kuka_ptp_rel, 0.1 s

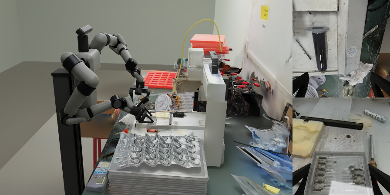R joints 39 15 -33 -147 -14 47 14, 381 -31 206, 86 14 -49, 17 -99 2, 81. L joints -53 73 -76 -143 -6 59 -58, 286 174 244, -5 -1 -100, -100 0 5, 89. Camera 532 -1752 972, -10 93 -34, 99 10 0

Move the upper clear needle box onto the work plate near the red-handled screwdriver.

R: GRIP(39.8)
L: GRIP(88.9)
